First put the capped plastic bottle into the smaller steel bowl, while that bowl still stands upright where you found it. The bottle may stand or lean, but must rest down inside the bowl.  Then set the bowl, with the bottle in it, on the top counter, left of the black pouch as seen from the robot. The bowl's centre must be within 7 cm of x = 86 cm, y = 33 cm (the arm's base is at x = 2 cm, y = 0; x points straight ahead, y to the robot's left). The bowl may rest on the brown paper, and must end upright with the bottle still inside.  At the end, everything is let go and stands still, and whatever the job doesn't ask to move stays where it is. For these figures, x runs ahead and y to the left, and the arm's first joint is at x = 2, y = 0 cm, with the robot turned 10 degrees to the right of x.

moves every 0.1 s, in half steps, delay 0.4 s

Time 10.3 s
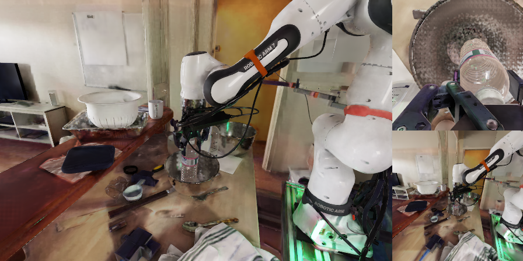C523 R499592405500600509415505448062e604473376

R506502502
R508502503500500500527
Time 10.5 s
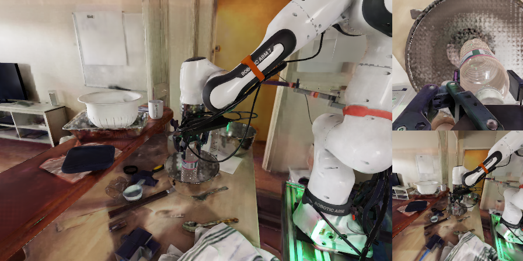C523 R499596405500600509415505448062e602474376

R508502503500500500527
R508500503500500500527
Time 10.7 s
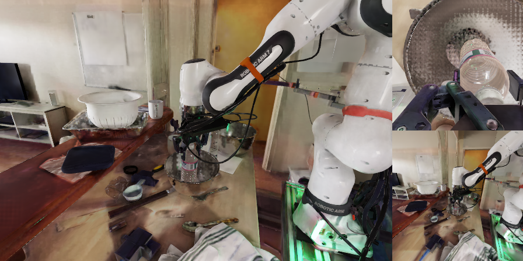C523 R499596405500600509415505448062e601474376

R506500502500500500521
R504498499500500500512
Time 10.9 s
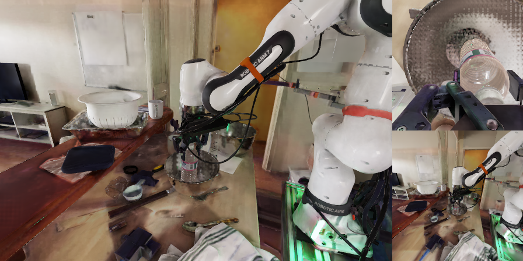C523 R499596405500600509415505448062e601474376

R503496499
R501496498
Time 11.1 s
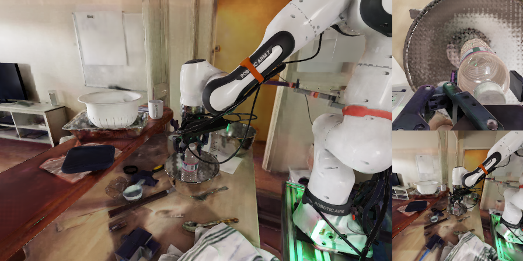C523 R499597405500600509415505448072e601474376

R501496498
R501496498
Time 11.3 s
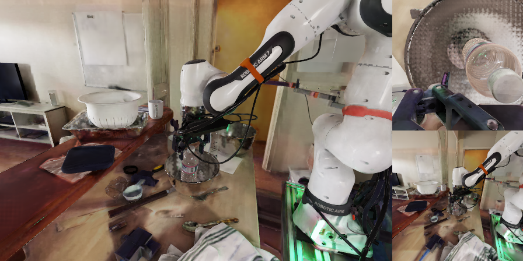C523 R499597406500600509415505448087e601474376

hold
hold
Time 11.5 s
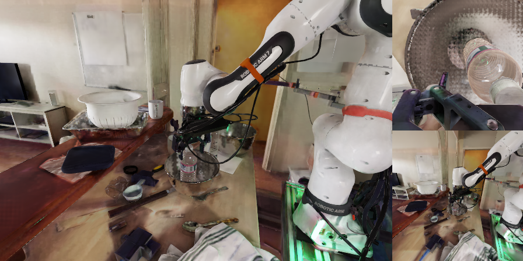C523 R499597406500600509415505448088e601474376

hold
hold
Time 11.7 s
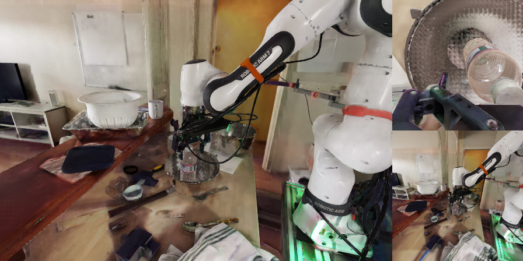C523 R499597406500600509415505448088e601474376

R501464496
R503428492
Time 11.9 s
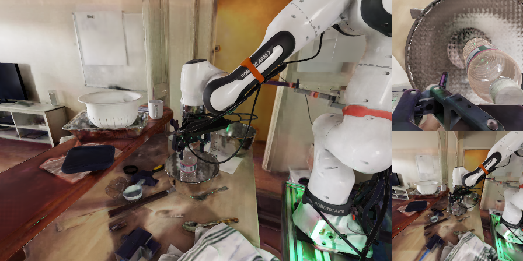C523 R499596406500600509415505448088e601474376

R512386496
R520356498
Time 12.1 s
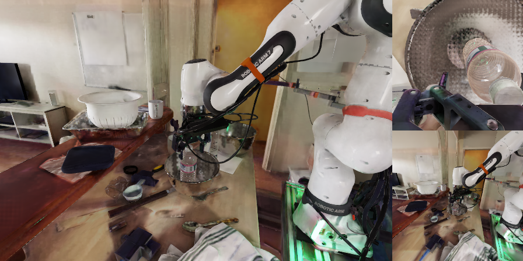C523 R499596406500600509415505448088e602474376

R540382518496500505491
R561420533493498508491
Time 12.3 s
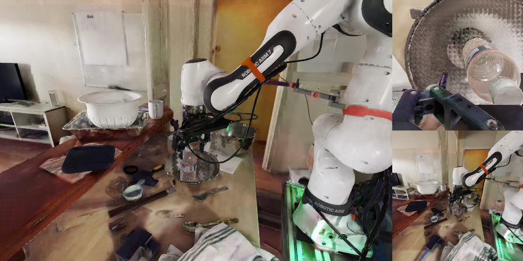C523 R499595405499600509415504448088e603473376

R579460547491496509493
R568488535490496505500
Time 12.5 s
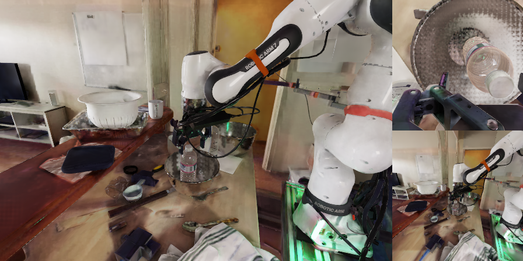C523 R500588405499600510415504448088e607473375

R571508534489496507492
R570518532489496509492
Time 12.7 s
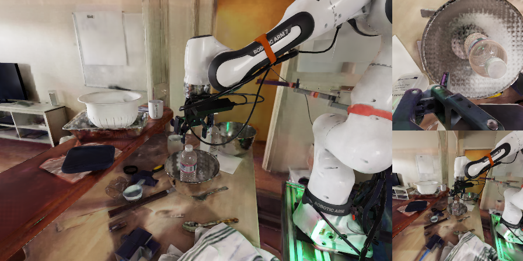C523 R502578406497599510414503448083e614473374

R571524539487496513493
R553520530490496511500
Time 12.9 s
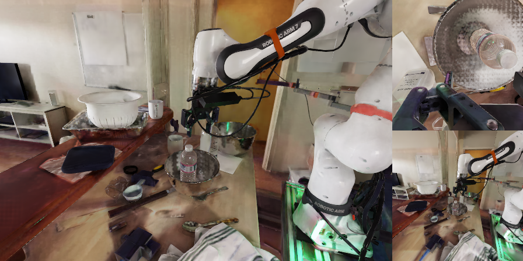C523 R507575411495599509414500448079e620474374

R539540521491496514488
R523556512491496516488
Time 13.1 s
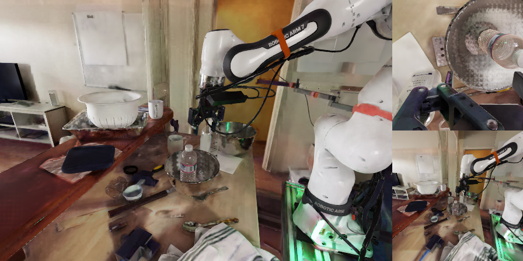C523 R512575414494600508415499448074e625475373

R518570510491496516489
R514566509489498513500
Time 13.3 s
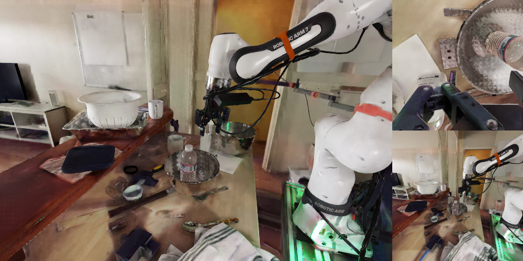C523 R517577417492600505415496448071e629476373

R506556506490498511491
R499546504492498510491
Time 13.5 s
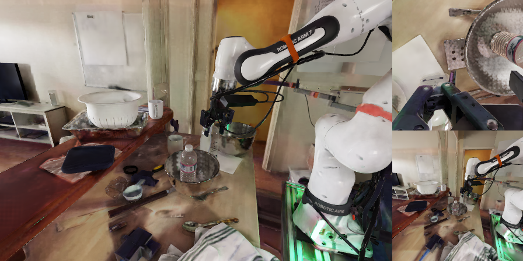C523 R521579419489599504415493448067e633476373

R492540504493498508493
R489536503494498506500
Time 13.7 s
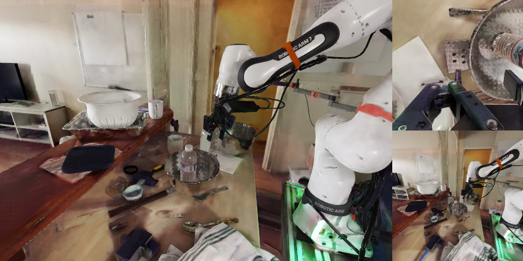C523 R523586420486599502416489447059e634477374

R488532504494500506500
R486528504494500506500
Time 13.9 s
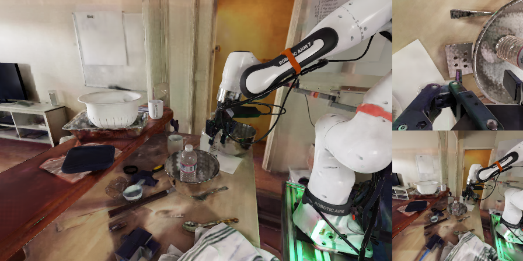C523 R524589420484599501416487447053e634477374

R486526504494500506500
R487524502492498504500
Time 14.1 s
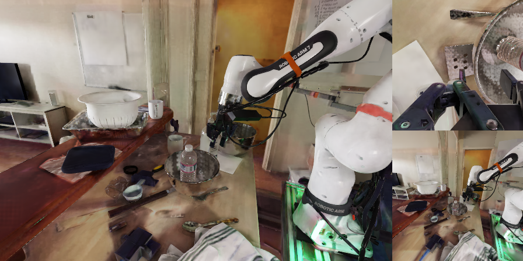C523 R524591420482598500417485447050e634477375

R487524502492498504500
R486518504494500504500
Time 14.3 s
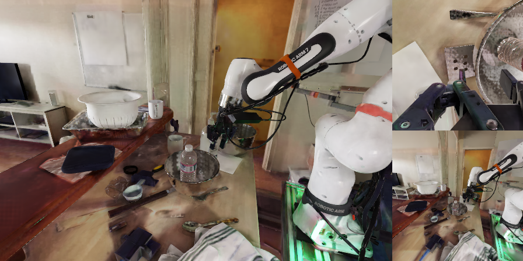C523 R524594420481598500417484447050e633476375

R486514504
R486508504
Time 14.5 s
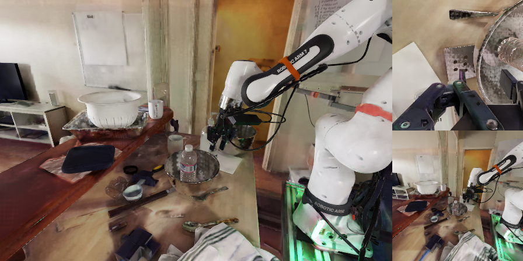C523 R524595420480598499417483447050e632476376

R488506504
R488504504
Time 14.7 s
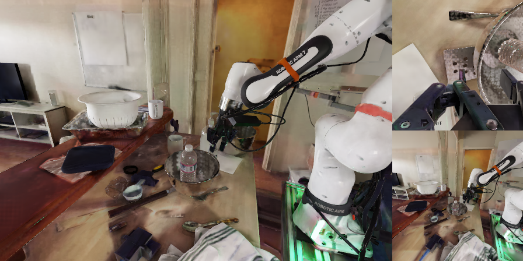C523 R524596420480598498417482447050e631476376

R488504504
R488504504
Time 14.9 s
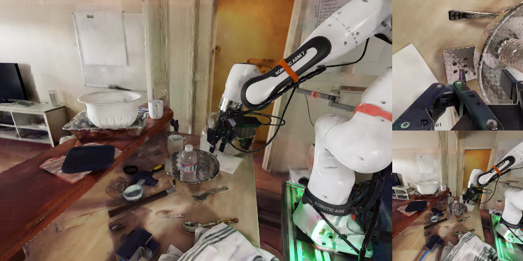C523 R524597420480598499417482447050e631476376

R491504503
R492500504
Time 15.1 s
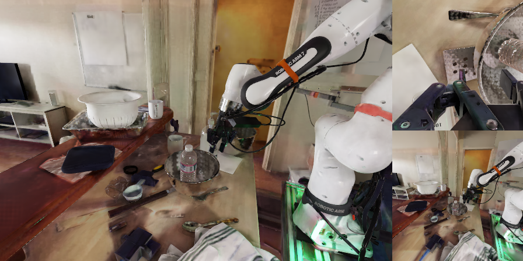C523 R524597420479598498417481447050e631476377

R494498504
R496496505
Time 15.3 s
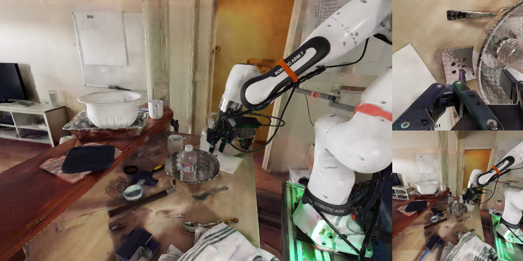C523 R524597419479598497417480447050e631476377

R499498504
hold
